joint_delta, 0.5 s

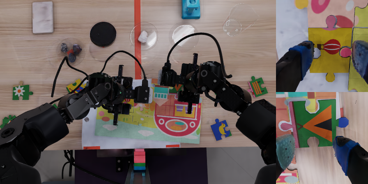R joints 38 33 -72 65 25 40 -40, 268 -130 22, 2 19 -98, 99 -15 0, 37. L joints -36 -23 76 67 -21 -41 37, 235 29 22, -5 -31 -95, -99 11 1, 36. Camera 160 3 848, 11 0 -99, -2 -100 0

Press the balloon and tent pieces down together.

R505477493480465500543467 L499485500491526498451468
